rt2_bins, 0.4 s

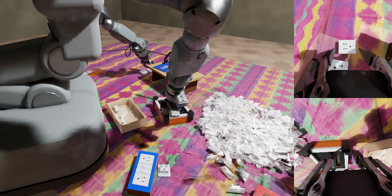R 356 -55 66, 2 37 -93, -100 8 1, 40. L 517 637 39, 45 39 -81, 65 -76 0, 73. Camera -5 -793 663, 28 81 -51, 95 -32 0

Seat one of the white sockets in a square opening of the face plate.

0 128 128 128 128 128 128 154 133 131 120 128 128 128 70
